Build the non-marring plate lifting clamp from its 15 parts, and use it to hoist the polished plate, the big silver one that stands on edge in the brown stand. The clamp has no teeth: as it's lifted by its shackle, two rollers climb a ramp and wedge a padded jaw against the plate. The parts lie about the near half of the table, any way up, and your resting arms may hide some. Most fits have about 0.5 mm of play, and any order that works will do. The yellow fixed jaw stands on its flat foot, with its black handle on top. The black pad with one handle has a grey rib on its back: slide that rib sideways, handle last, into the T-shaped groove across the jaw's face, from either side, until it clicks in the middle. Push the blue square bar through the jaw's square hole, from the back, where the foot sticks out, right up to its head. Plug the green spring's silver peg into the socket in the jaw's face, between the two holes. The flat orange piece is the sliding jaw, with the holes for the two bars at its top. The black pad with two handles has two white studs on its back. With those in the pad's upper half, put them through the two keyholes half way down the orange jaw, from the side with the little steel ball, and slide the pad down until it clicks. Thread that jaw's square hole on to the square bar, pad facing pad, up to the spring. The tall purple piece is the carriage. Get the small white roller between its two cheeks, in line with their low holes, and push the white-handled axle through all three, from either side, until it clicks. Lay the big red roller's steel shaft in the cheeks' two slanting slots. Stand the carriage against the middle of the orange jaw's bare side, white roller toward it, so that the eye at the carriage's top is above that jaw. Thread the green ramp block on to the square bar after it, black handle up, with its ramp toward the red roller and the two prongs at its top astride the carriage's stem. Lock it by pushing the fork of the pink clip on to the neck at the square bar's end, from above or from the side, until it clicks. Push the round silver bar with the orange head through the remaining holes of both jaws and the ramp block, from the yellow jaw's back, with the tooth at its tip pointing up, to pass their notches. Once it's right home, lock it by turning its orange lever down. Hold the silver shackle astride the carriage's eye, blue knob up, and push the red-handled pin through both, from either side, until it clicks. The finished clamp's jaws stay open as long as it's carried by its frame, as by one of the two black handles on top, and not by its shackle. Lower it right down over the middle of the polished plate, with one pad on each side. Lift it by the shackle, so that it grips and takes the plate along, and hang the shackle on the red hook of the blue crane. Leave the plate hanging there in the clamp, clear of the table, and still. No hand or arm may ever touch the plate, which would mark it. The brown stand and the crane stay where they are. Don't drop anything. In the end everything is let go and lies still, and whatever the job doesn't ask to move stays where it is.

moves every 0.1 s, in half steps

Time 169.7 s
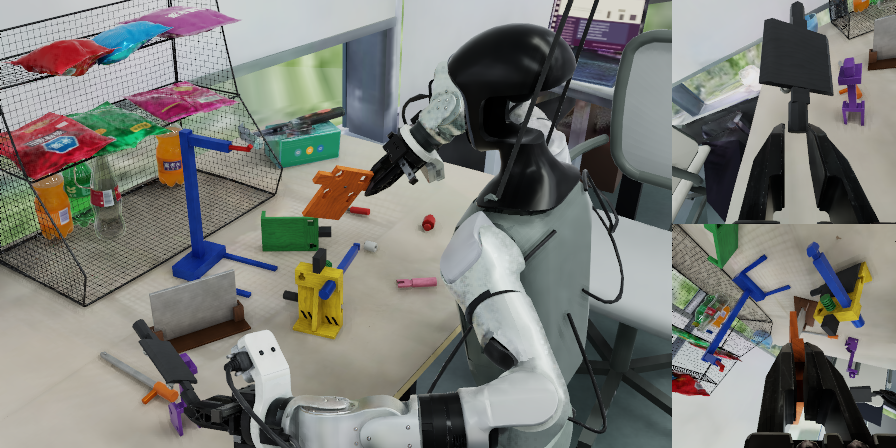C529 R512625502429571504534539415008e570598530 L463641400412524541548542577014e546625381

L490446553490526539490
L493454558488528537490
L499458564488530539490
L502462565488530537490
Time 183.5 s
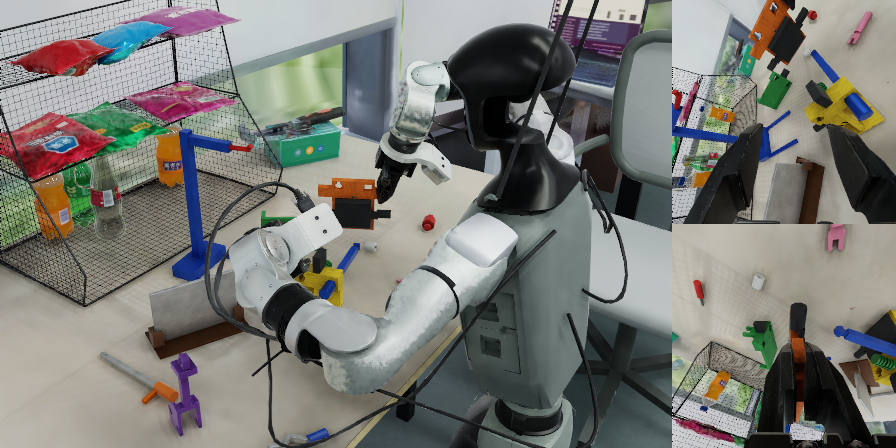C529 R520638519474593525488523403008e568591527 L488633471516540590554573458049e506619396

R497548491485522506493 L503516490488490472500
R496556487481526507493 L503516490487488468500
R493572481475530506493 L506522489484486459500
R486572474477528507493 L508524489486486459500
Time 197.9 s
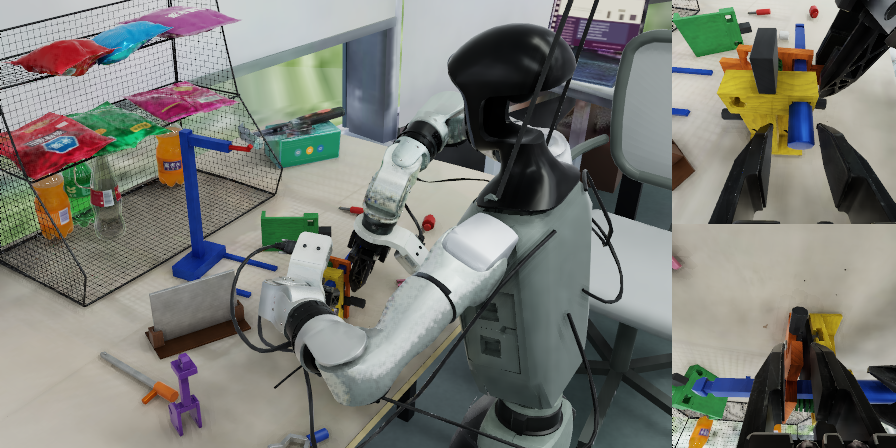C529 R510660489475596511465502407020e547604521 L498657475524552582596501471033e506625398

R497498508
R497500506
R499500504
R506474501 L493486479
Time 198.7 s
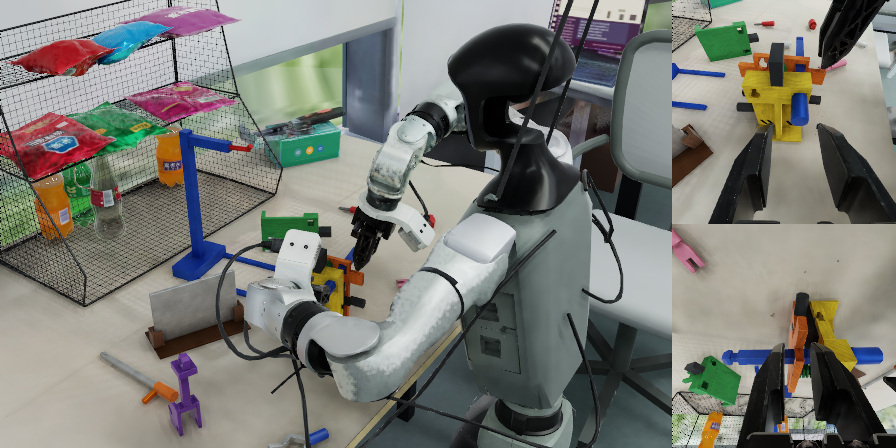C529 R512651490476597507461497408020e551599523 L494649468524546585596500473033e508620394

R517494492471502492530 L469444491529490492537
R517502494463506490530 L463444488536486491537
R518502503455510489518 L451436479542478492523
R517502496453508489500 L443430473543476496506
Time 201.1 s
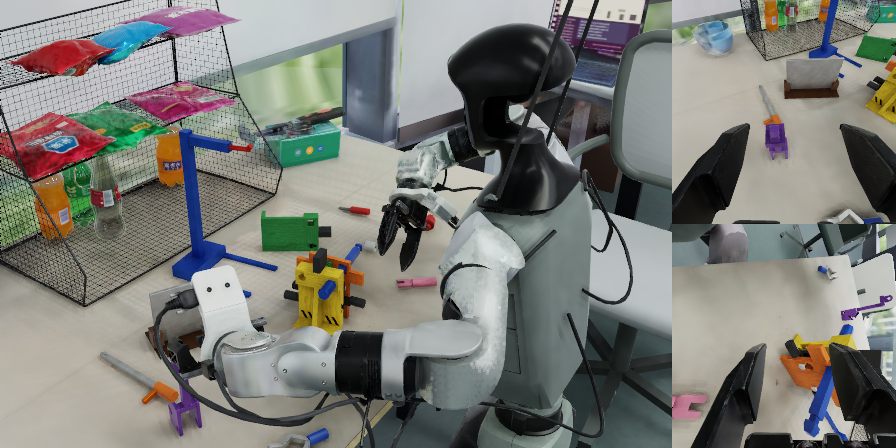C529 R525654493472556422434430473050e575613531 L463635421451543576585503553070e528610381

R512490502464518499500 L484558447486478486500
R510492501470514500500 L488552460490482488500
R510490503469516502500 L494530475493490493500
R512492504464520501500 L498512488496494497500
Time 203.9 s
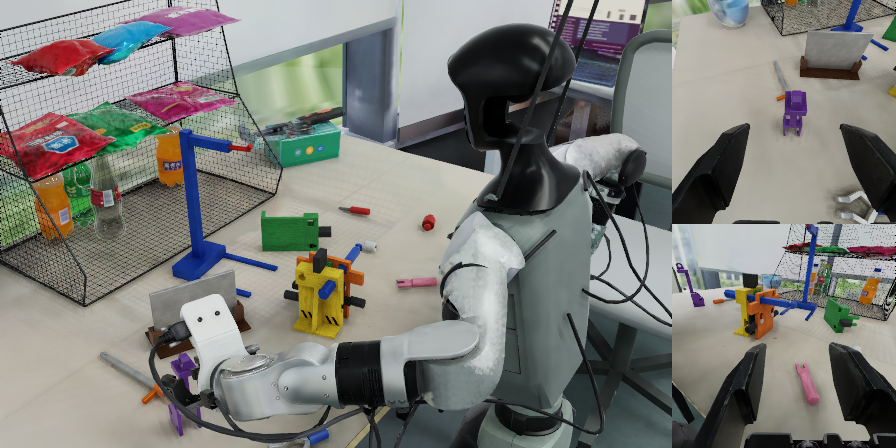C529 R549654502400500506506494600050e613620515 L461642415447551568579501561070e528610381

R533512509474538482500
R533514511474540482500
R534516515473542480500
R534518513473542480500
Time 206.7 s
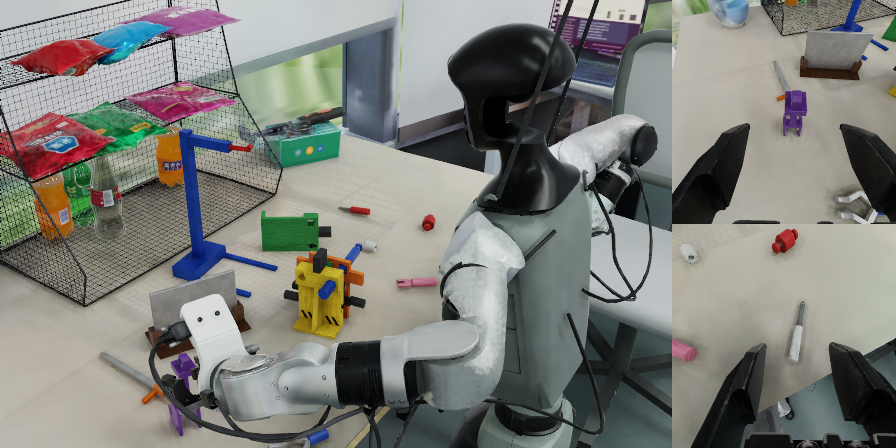C529 R570667523462563568588503547050e615612514 L461642415447551568579501561070e528610381

R505504493
R503502496
hold
hold
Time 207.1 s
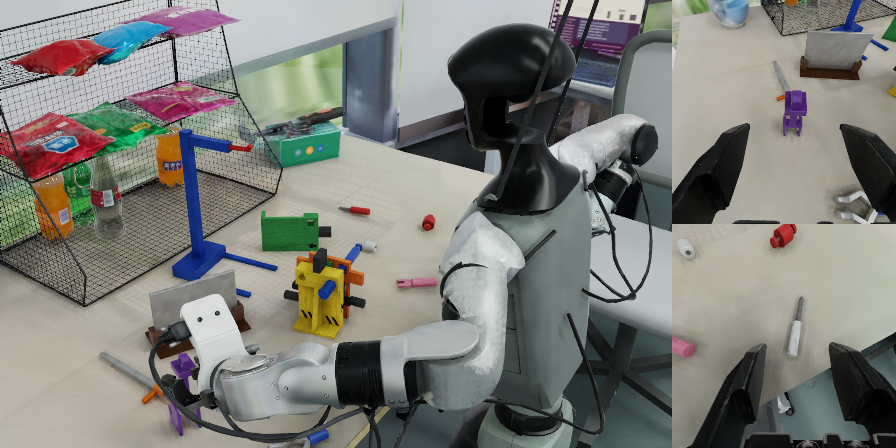C529 R571668522463564567589503546050e615612514 L461642415447551568579501561070e528610381

hold
hold
R497514504500512498482 L492512513500502500476
R495526507502524500482 L484522524500504498476
R497524506502522498490 L487524520500504498486
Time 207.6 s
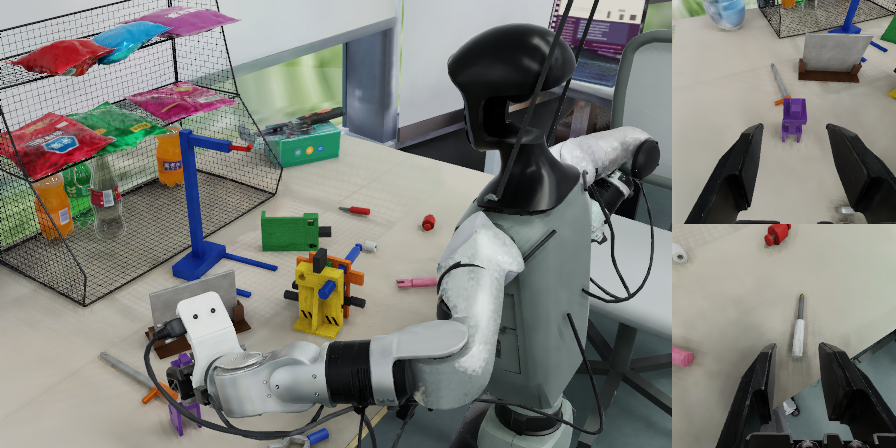C529 R569670523468564570592505538033e616617512 L459643418448550569581501559048e526611382

R503522509503516496500 L490524515
R501518510503514496500 L490524513
R497520510502514498500 L489522517
R499512506502510498500 L495518509
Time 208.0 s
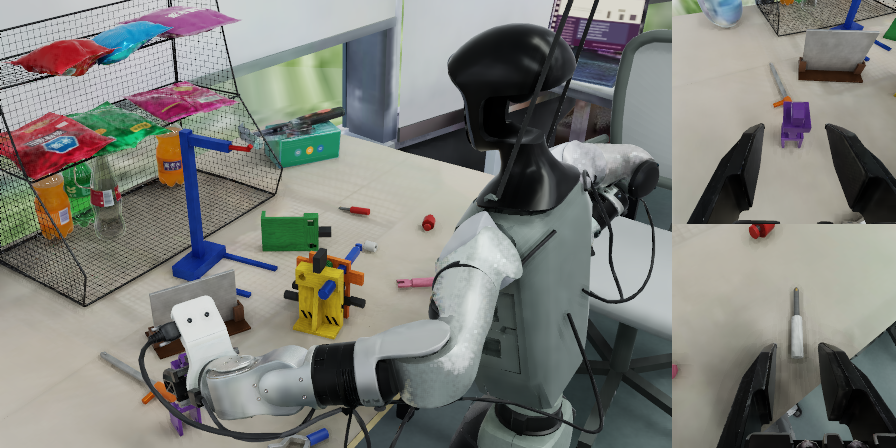C529 R569674523475564572595504530033e616623509 L457647420449550570581501559047e523612383

R501510506e509514483 L495514507
R499508508e509508483 L495512509
R499508508 L492510511
R495508509 L493512509
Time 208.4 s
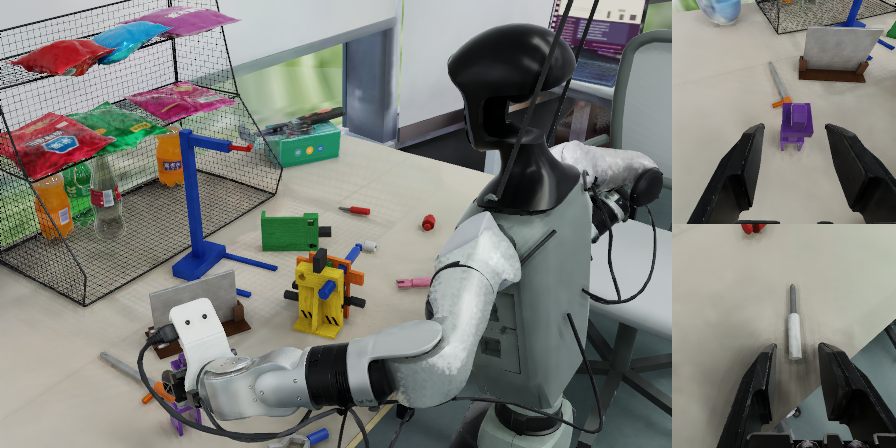C529 R570675524477564573596503528033e617625507 L456648422449550570581501559047e521612384

R497510508 L492512511
R497510508 L495512507
R497504506 L497508504
R497502504 L500504500
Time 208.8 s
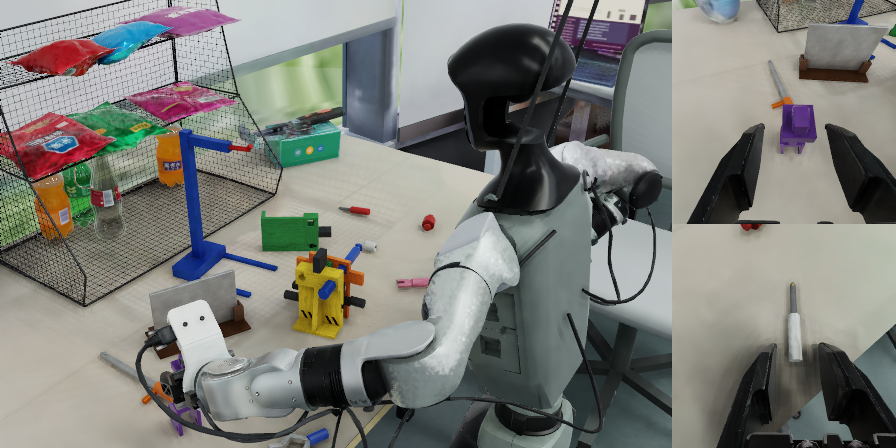C529 R569676525477564573596503528033e617626507 L456650423449551569581500559047e520613384

hold
hold
R498500502500498500467 L498498502500500500460
R498500502500498500467 L498498502500500500460
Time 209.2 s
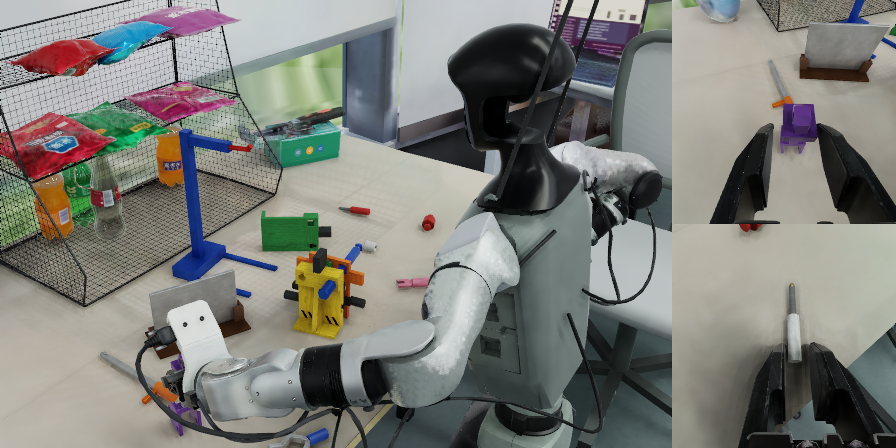C529 R569676525477564573596503528014e617626507 L456650423449551569581500559028e520613384

R498502502500498500482 L500500502500500500468
R498502502500500500491 L500502500500500500477
R498500502500500500491 L500500500500500500477
R500500500500500500491 L502502500500500500477
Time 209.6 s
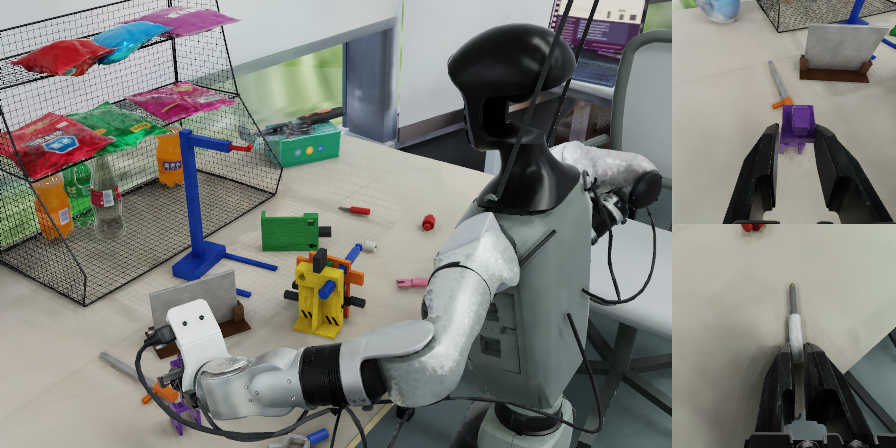C529 R569676525476564573596503529009e617626507 L455650423449551569581501559024e520613384

R500500500 L502502498
L500500500
hold
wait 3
R492484501502494500491 L498474498
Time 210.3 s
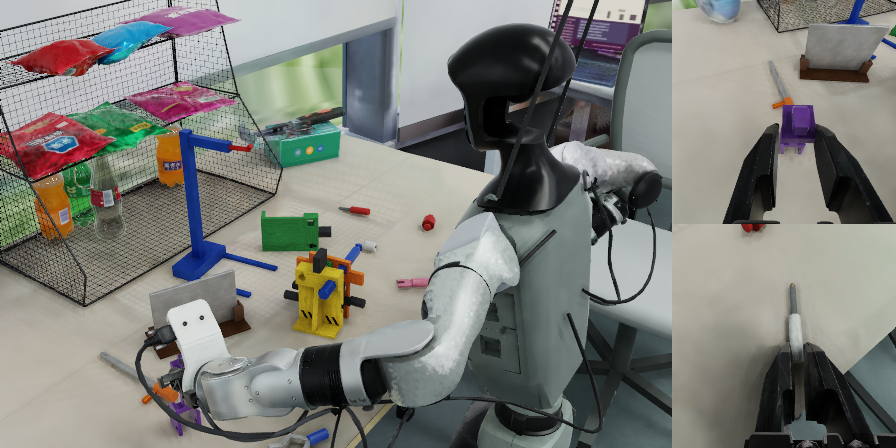C529 R569676525476564573596503529009e617625508 L456650423449551569580501559024e520612384

R486468500502488500491 L498450498504500499490
R466470499504472501491 L496430512521502495490
R447480500506462503491 L494422525539504494490
R437490501506456503491 L504438531544506488490
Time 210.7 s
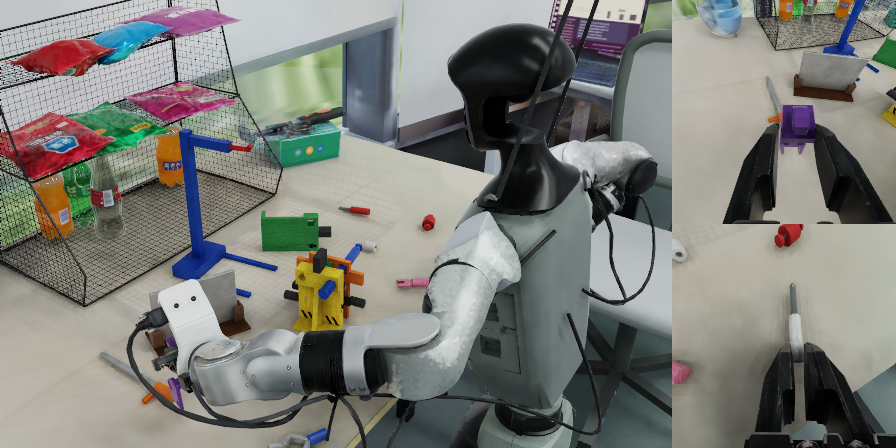C529 R563673525464562570589502545009e615622512 L455640425451544575580490559024e520611384

R435492500504454501491 L511454534545508484490
R432496506502452500491 L520466541543512482490
R430498512502452500491 L525474546543516480490
R429504518504454501491 L529476553541520482490
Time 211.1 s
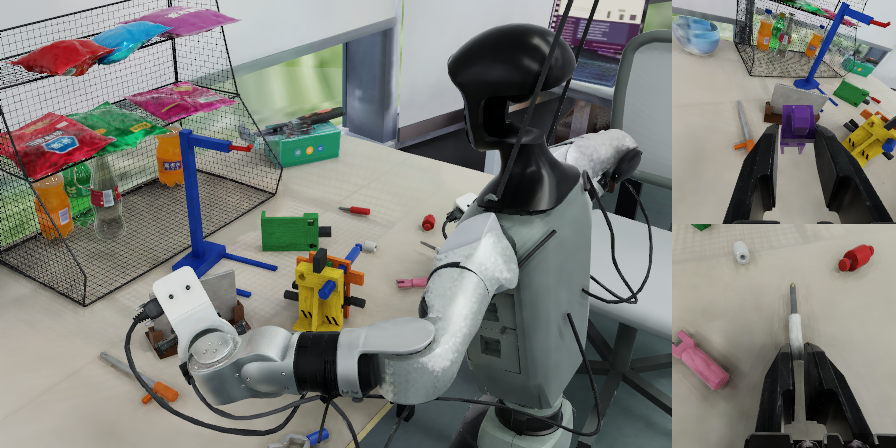C529 R551672526444561557572502569009e610619517 L458634432460527588582469547024e518613385

R428510520504454501491 L530476559539524482490
R433514516502458500491 L533480566537526483490
R442516512502464500491 L536484572537528485490
R463510507500478502491 L527494550524520491490e488538512
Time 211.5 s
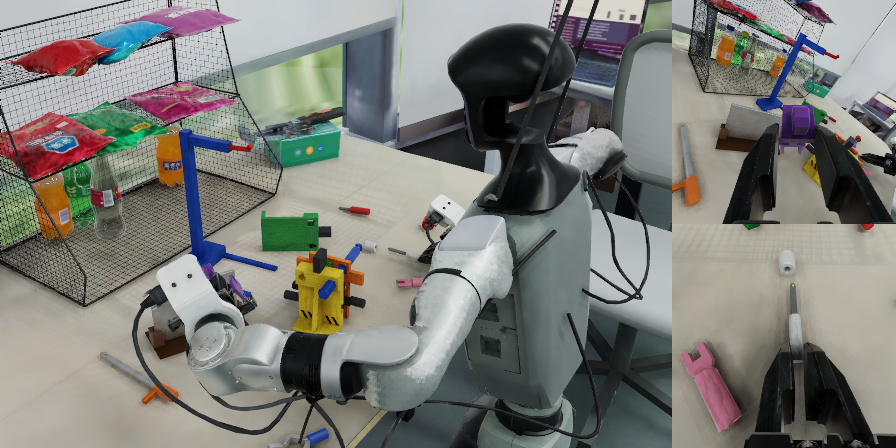C529 R540675527431560541553502585009e606619521 L462629444474508596585454527024e515617388

R485504508502490500491 L527496552519522495490e485540516
R495496507 L529494561516524498490
R495492507 L529488563516524500490
R493490509 L533498566514524502490
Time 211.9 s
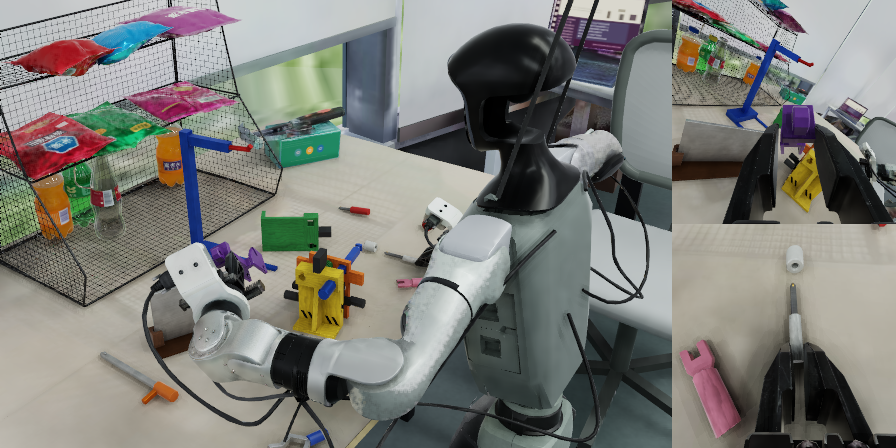C529 R539676527431561539550502587009e606620521 L466627454486497599586451510024e512624392

R493490509 L532496571513526506490
R495492507 L535494580515528508490
R497494506 L537496578510526512490
R497496504 L537500576506524515490
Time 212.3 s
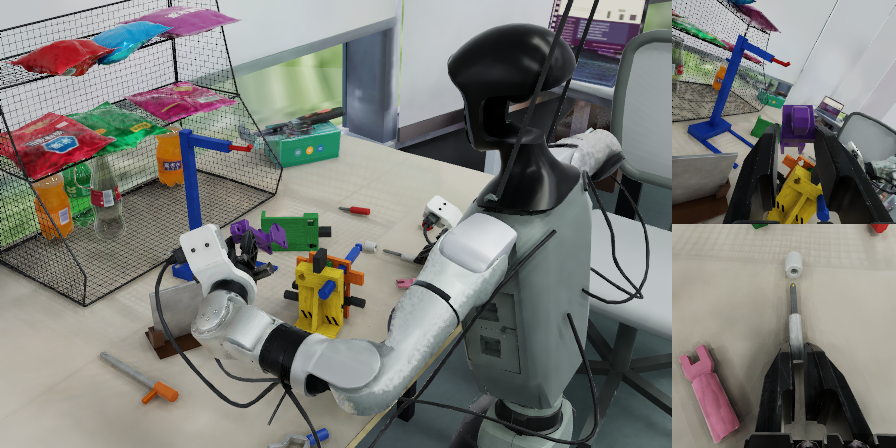C529 R539675528430560539550502587009e606620521 L470626467501487599589455493024e507630399

L537498578505522519490
L528498557504516515490
L528502557500514514490
L531502565499516518490
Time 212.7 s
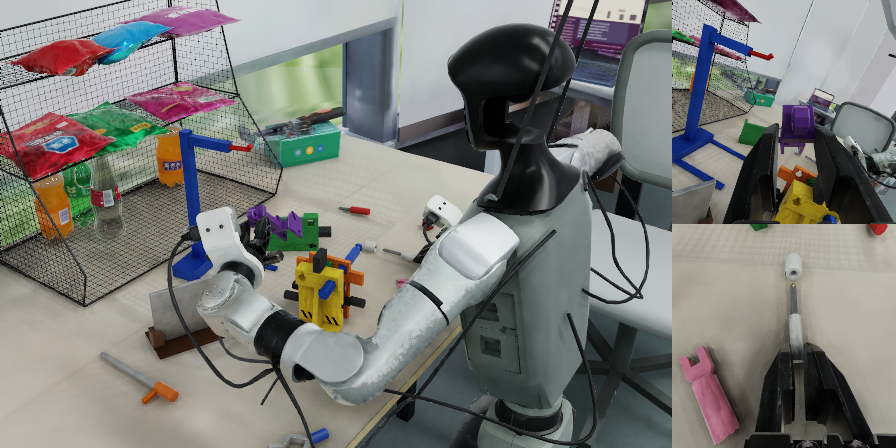C529 R539675528430560539550502587009e606620521 L475626478512486598591462483024e504632406

L539498579499518522490
L530502557498514516490
L532504555495512518490
L537504564495514519490
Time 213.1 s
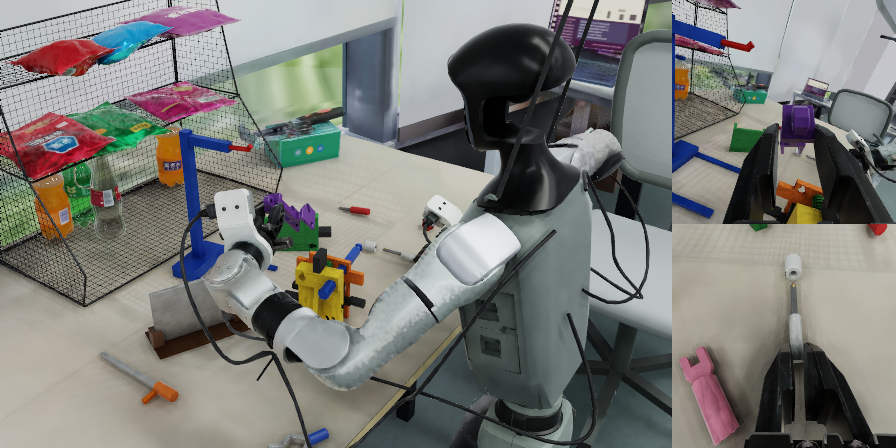C529 R539675528430560539550502587009e606620521 L480627489521490597593470477024e501633413

L545502575492516525490
L534504556493512519490
L536508554491512519490
L542510561487512520490
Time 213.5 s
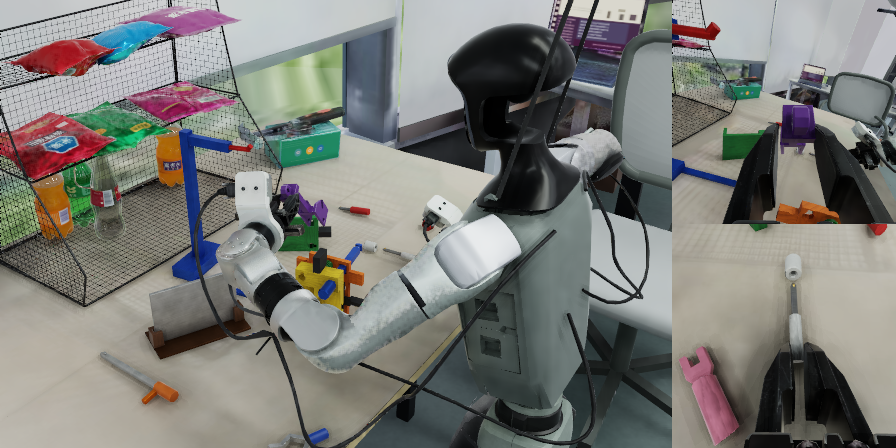C529 R539675528430560539550502587009e606620521 L485628500528497596594479472024e499633421

L552510572484514524490
L541508553489512519490
L541514551487512516490
L546514557483512520490
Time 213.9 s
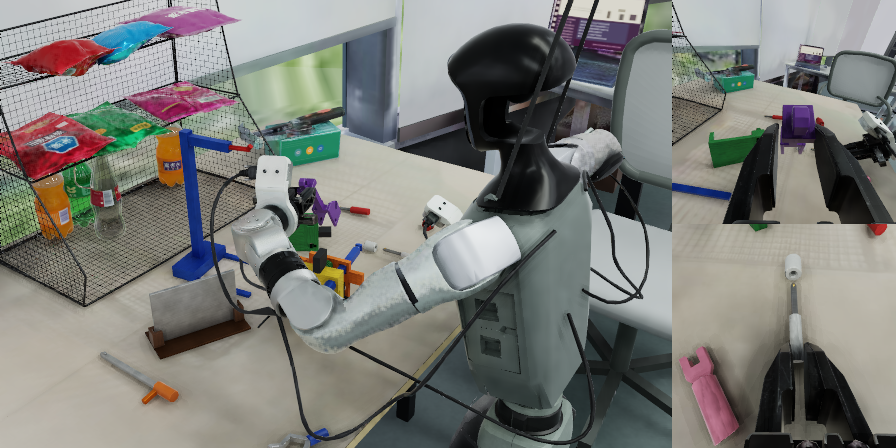C529 R539675528430560539550502587009e606620521 L490630508532507594594485469024e497632427

L556516569480514523490
L540512546485510518490
L540518542484508516490
L547518549483510518490
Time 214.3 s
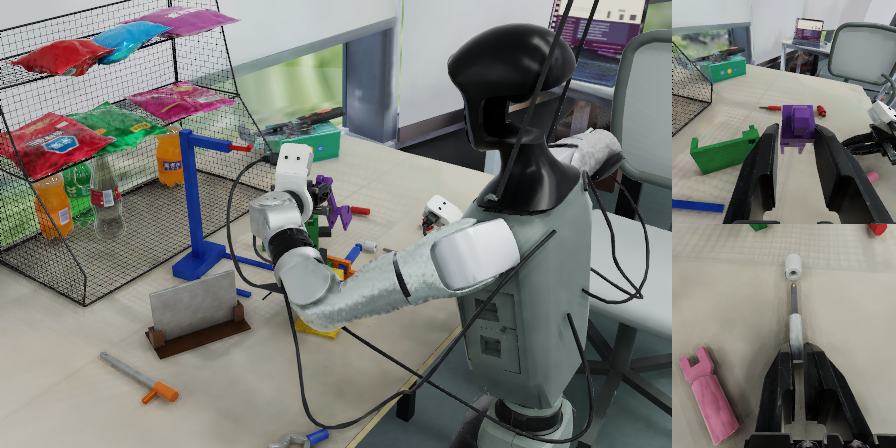C529 R539675528430560539550502587009e606620521 L498633518536522591593490465024e497628436

L559518563481514521490
L538514542485510516490
L537518540485508516490
L546522545483510518490
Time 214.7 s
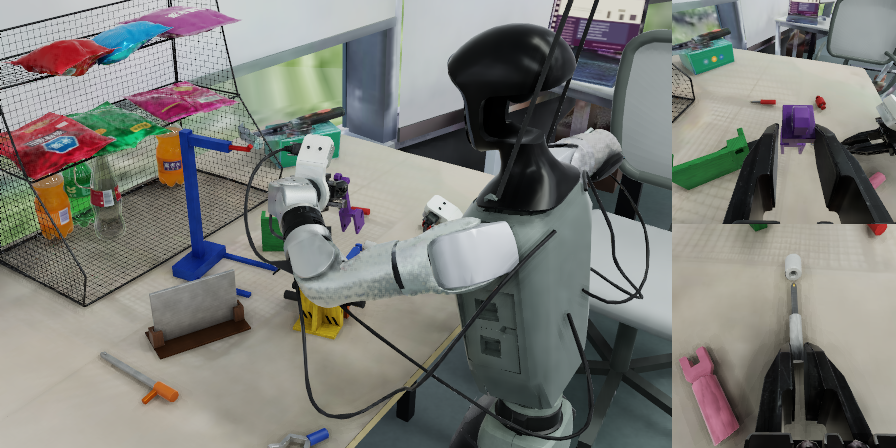C529 R539675528430560539550502587009e606620521 L505637527539534586592494461024e499625445

L557524555481512519490
L544520541485510516490
L533518533490506515490
L528516528492506513490
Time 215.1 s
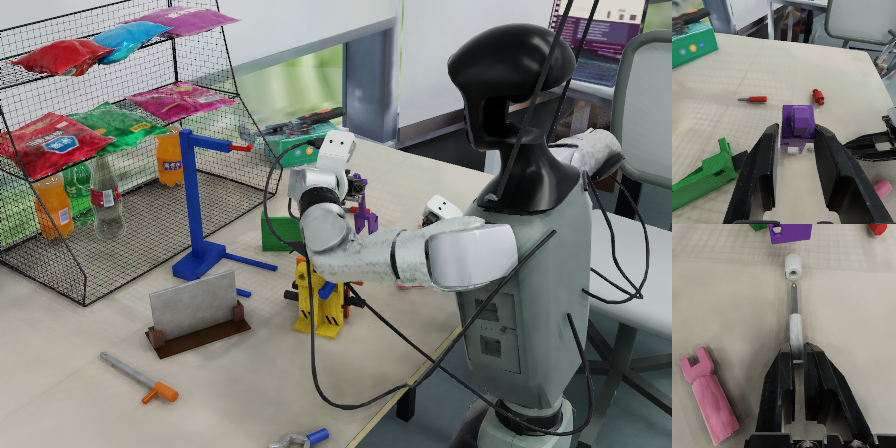C529 R539675528430560539550502587009e606620521 L512641534540544581591496458024e502622454

L530510527494508513490
L525506522496506512490
L522502517499506510490
L522500517499508510490
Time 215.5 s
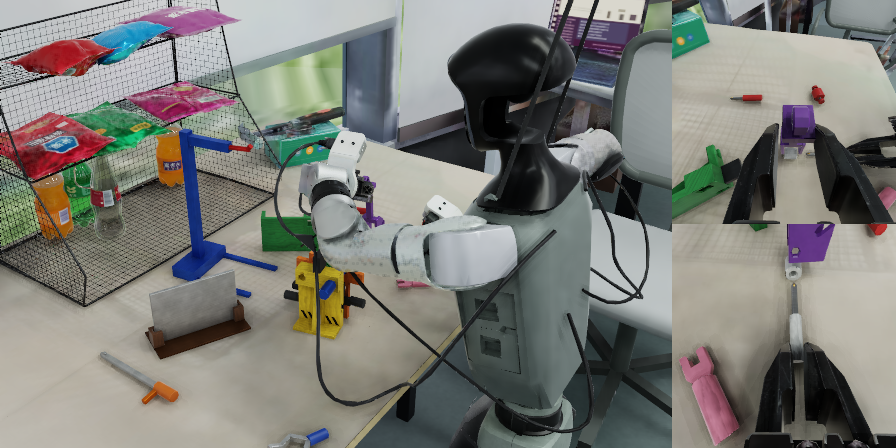C529 R539675528430560539550502587009e606620521 L515644537539548579590497457024e506621459

L518498515499508510490
L518498513499508510490
L518498513499506508490
L520498513501506508490
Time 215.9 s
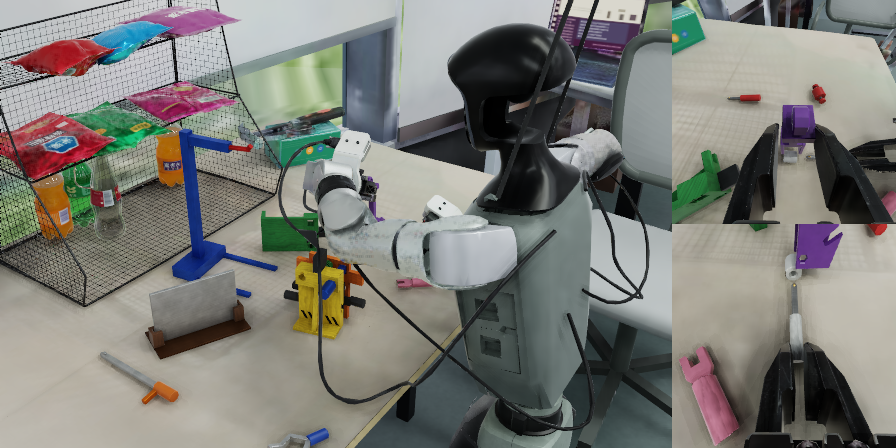C529 R539675528430560539550502587009e606620521 L517645539539550577590497457024e508620461

L517494511501506508490
L511492506503506509490
L512490504503506509490
L512490504503508507490
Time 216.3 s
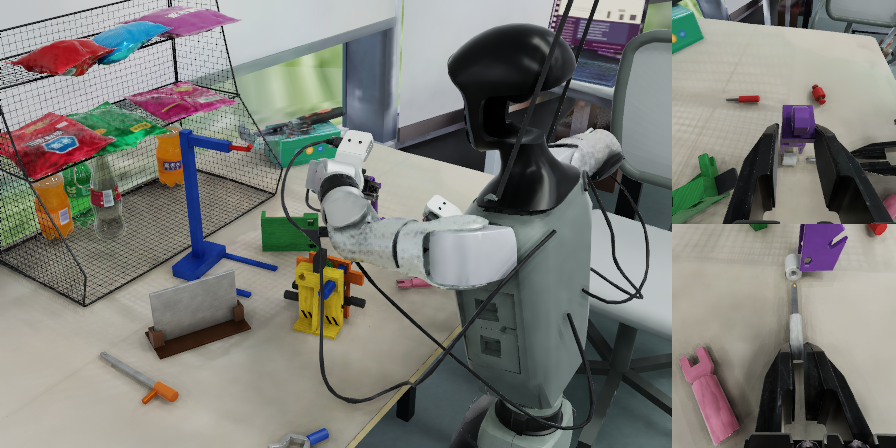C529 R539675528430560539550502587009e606620521 L517645540539551577590497456024e509620462

L510492503503506507490
L508492503503506507490
L512492502503506505490
L508494501
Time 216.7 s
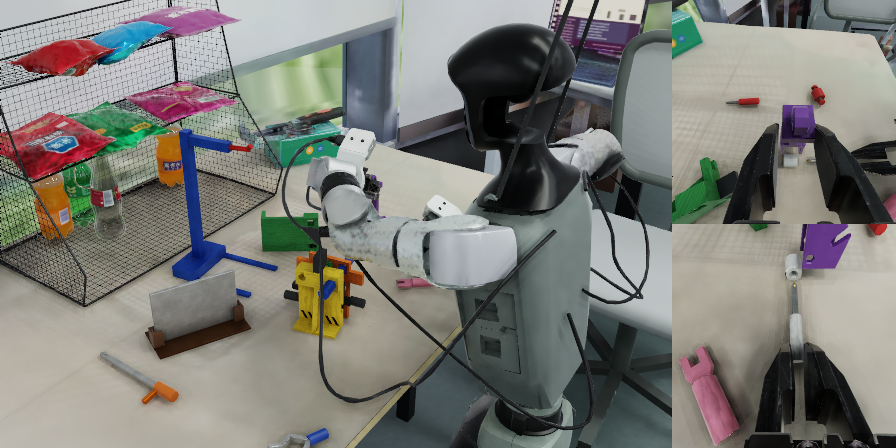C529 R539675528430560539550502587009e606620521 L518645540539551577589500455024e509619463

L504496501
hold
hold
hold
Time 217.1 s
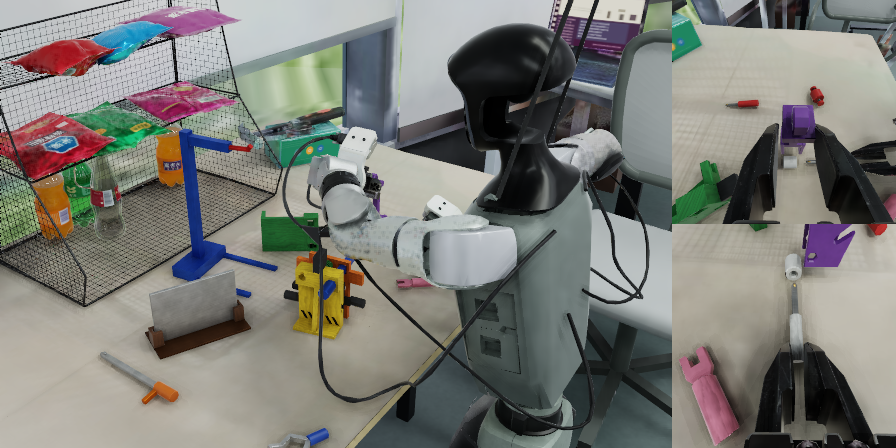C529 R539675528430560539550502587009e606620521 L518644540539551577589501454024e509619462

hold
R498500502 L497502495
R498502502 L494502489498498502490
R498502502 L494502489
R500504502 L494504489
R499504504500500500491 L492504489
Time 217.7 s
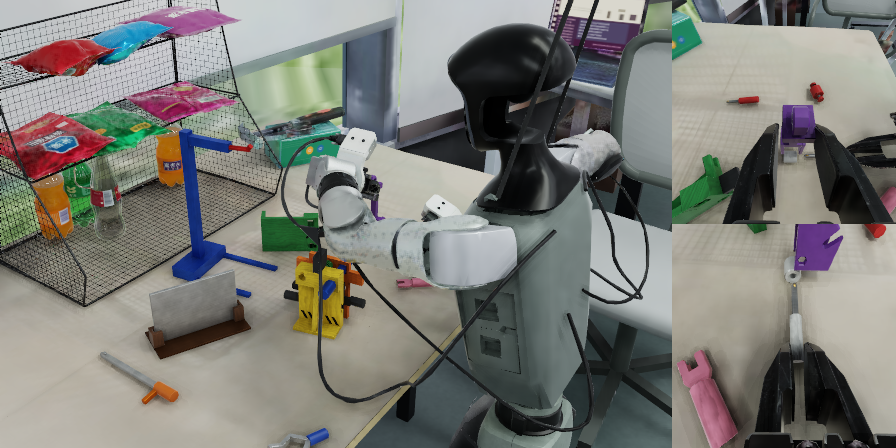C529 R538675529430559540550501586009e605620521 L517644538539552576589502454024e507620461

R499504504 L492504489
R498504502498498502491 L497506493
R498502502 L500508498
L498508498
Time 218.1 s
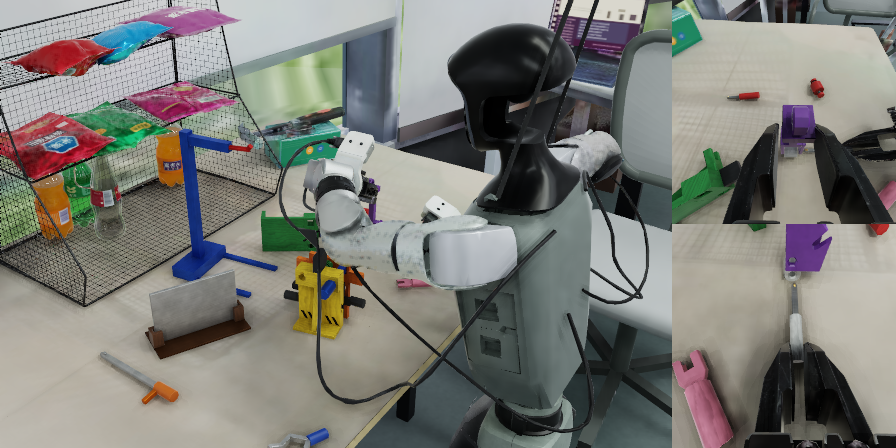C529 R538676529430559539550502587009e605620521 L517645537539552576589502454024e506620460

L498510500
L500510500
L498510500
L500514500
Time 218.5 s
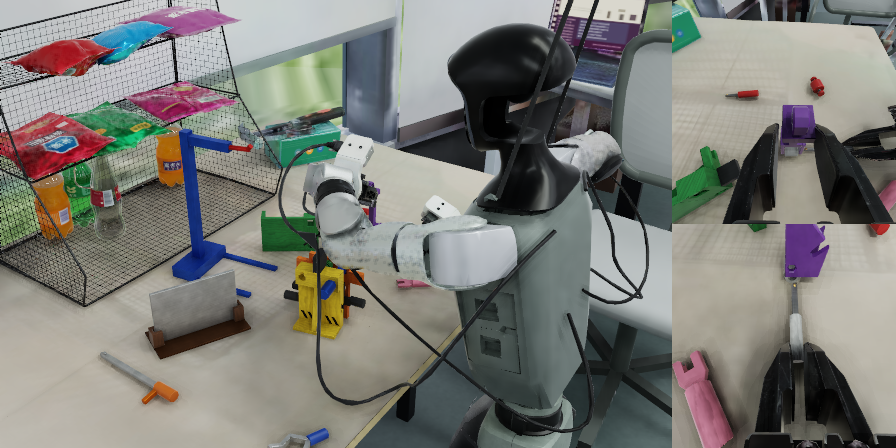C529 R538676529429559539550503587009e605620521 L517647537539552576589501454024e507621460

L500516502
L500518502
L498518500
L498512500
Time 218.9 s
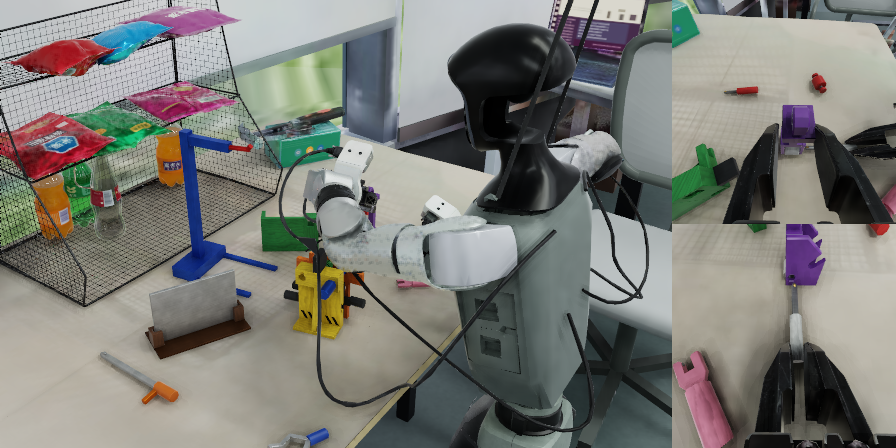C529 R538676529429559539550503587009e605620521 L516649537539552576589501454024e507622460

L500506500
hold
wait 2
R498500500
R496500499
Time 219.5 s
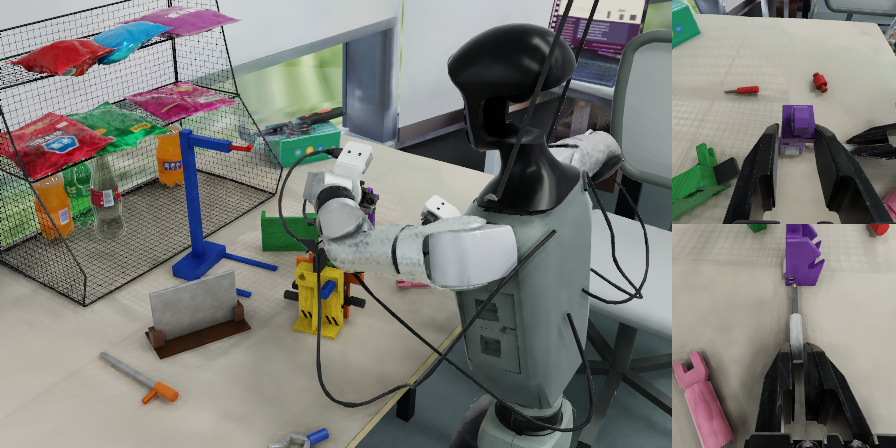C529 R538676529429559539550503587009e605620521 L516649537538552576589501454024e507623460

R494500499
R494500497
R496502499
R496502499
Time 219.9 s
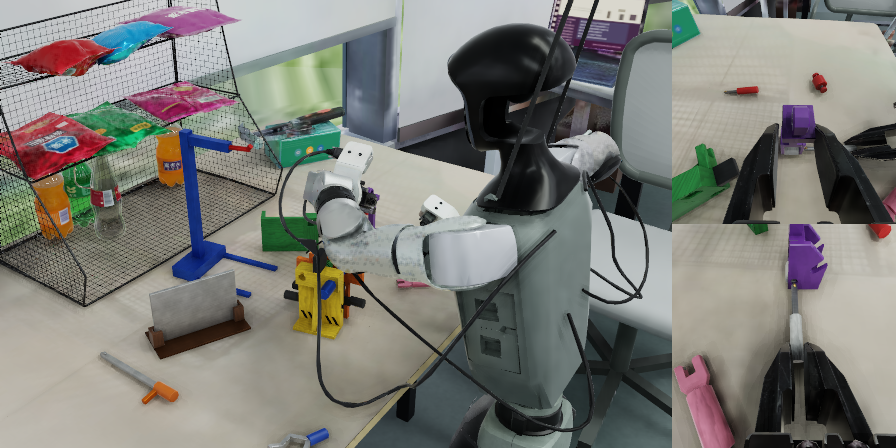C529 R537676529429559538549503587009e605621521 L516650537539552576589501454024e507623460

R494502501
R494500501
R493502503
R493502503
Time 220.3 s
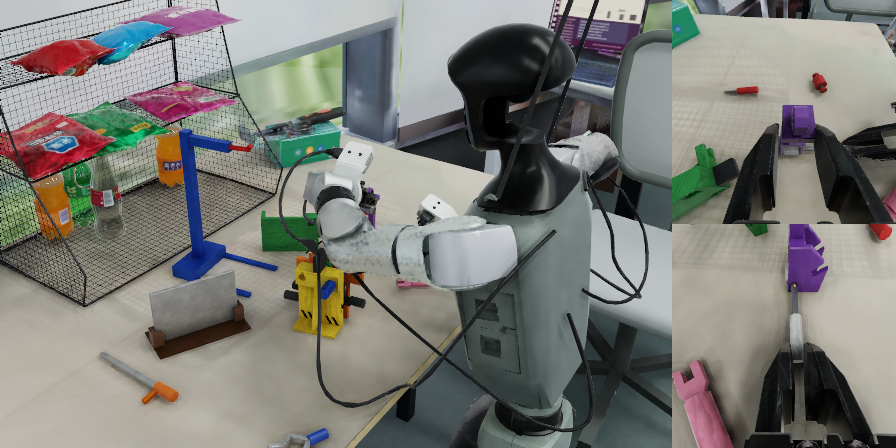C529 R536676530429559538549503587009e604621521 L517650537539552577589501454024e507623460

R491500503
R493502503
R493502503
R491502505
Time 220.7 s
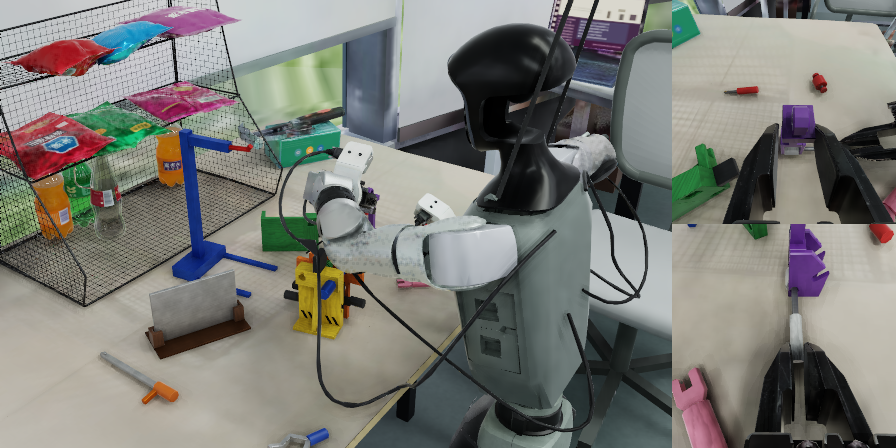C529 R535676530429559539549503587009e604622522 L516650537539551577589501454024e507623460

R491502505
R491502505
R491502505
R491502505
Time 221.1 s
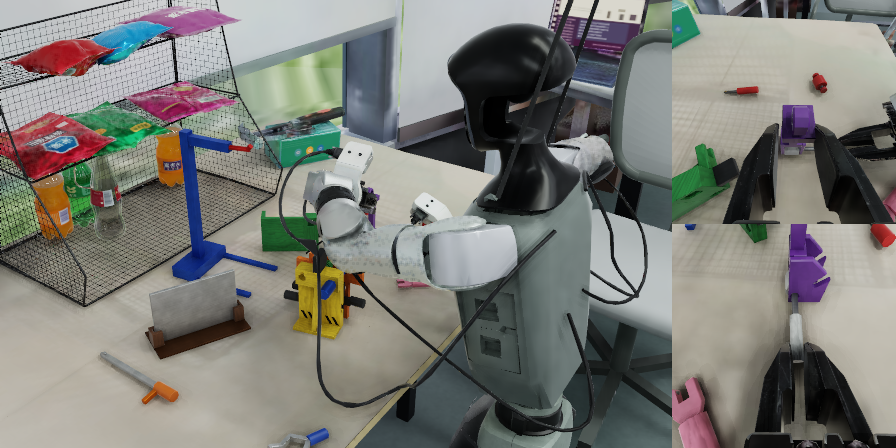C529 R533676531429559539549503587009e603622522 L516650537539551577589501454024e507623460

R493502503
hold
hold
hold
hold
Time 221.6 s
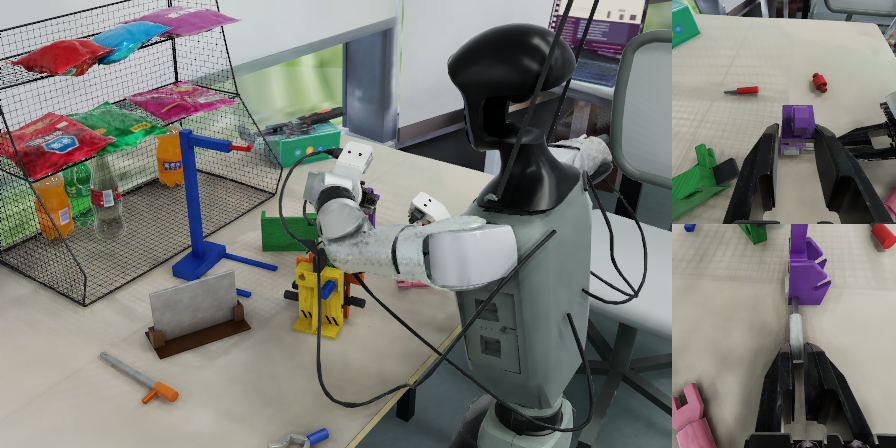C529 R532676532429559539549503587009e602623522 L516650537539551577589501454024e507623460

hold
hold
R498500502
R493500503
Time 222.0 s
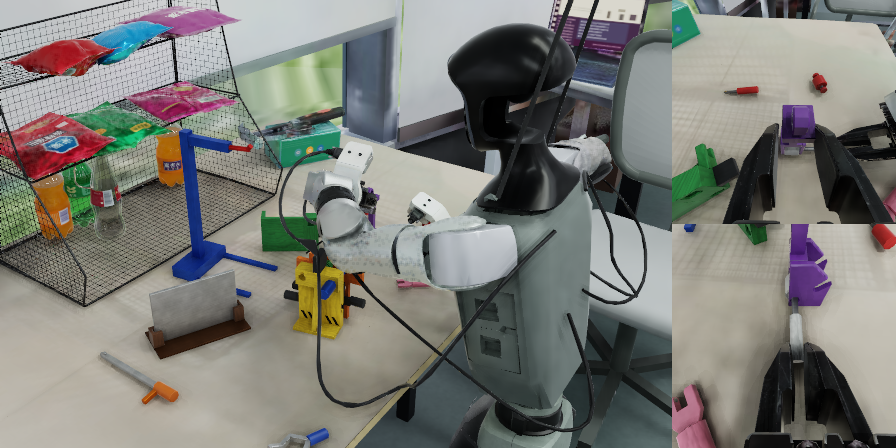C529 R532675532429559539549503587009e602623522 L516650537539551577589501454024e507623460

R491500505
R491500507
R491500507
R489500506
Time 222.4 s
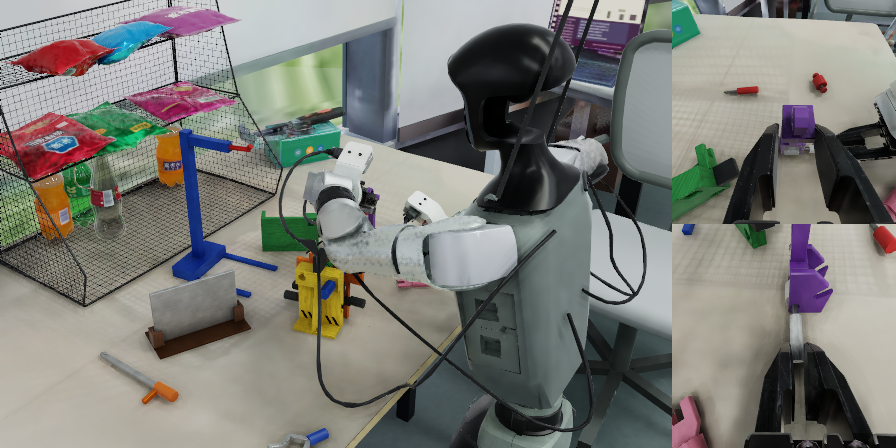C529 R530675533429559539550503587009e601624523 L516650537539551577589501454024e507623460

R489500506
R491500507
R491500507
R491500507
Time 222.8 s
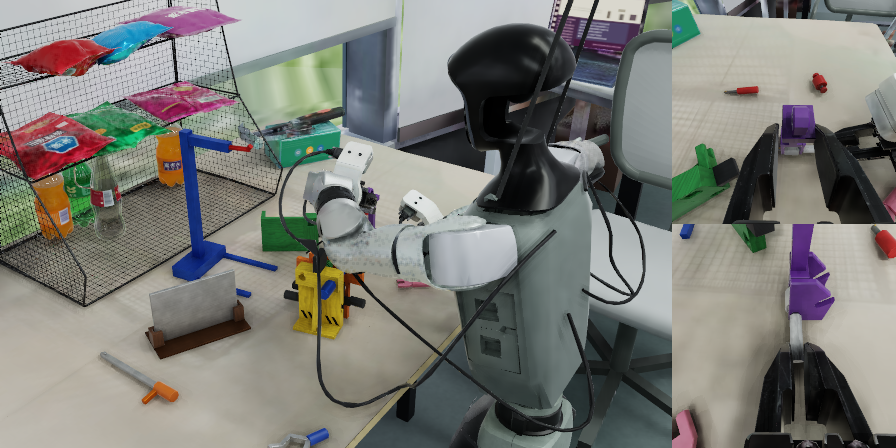C529 R529675534429559539550503587009e600624523 L516650537538551577589501455024e507623460

R491500507
R491500507
R489500506
R489500506
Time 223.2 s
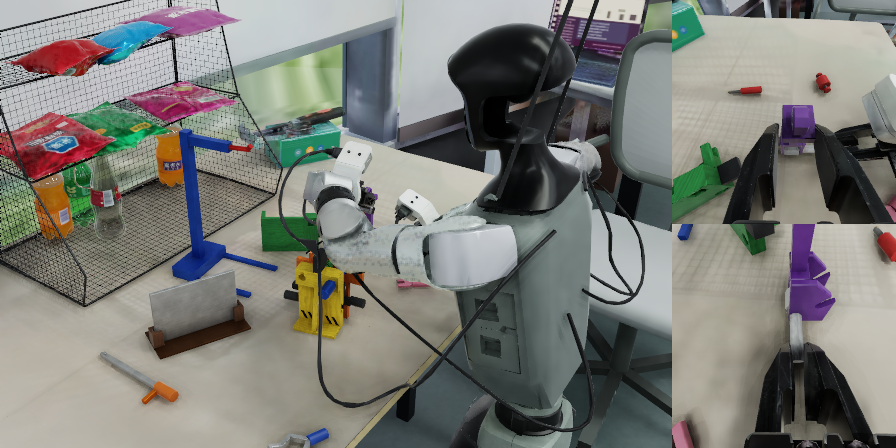C529 R527676535429560538549502587009e599625523 L515649538537551577590503456024e507623460

R489498508 L504502499
R489498508 L505502497
R491498509 L507500497
R493498505 L509500497
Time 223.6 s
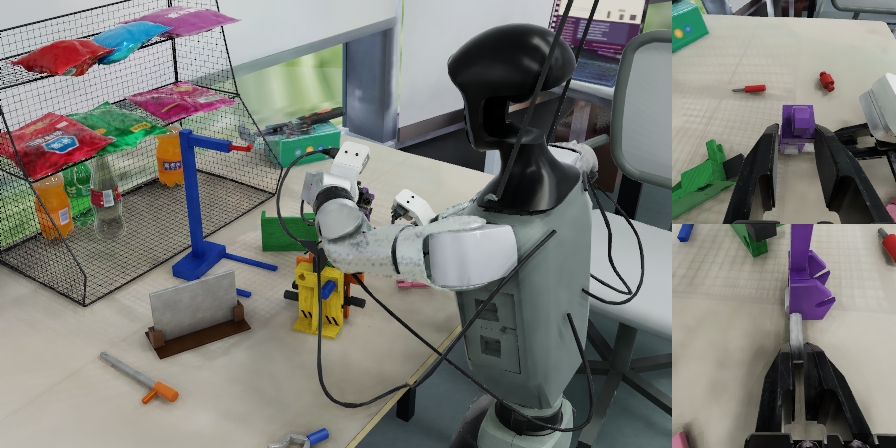C529 R526676535429560538549503587009e598626524 L514650538535552578590503457024e507623459

R502498502 L510500498
R506498499 L512500498
R511496496 L512500498
R513498494 L510500499
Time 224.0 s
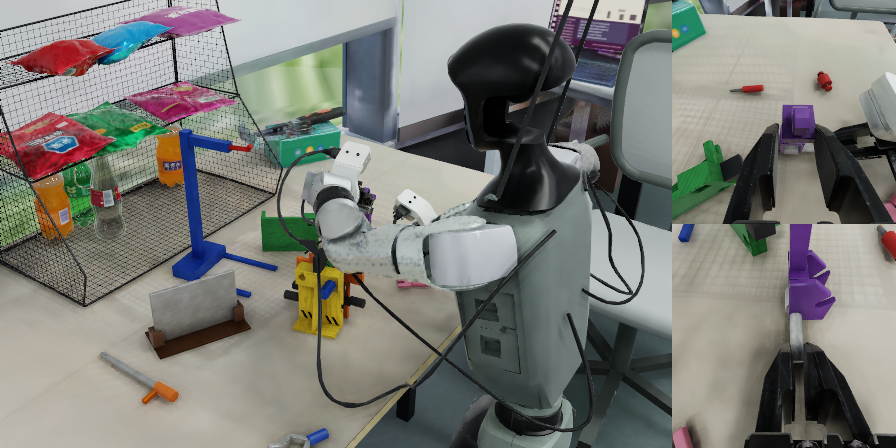C529 R527676535429560538550504587009e599625523 L515650537537552577590503456024e507623459

R509496497 L506500499
R502498498
hold
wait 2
R500498500502500500514
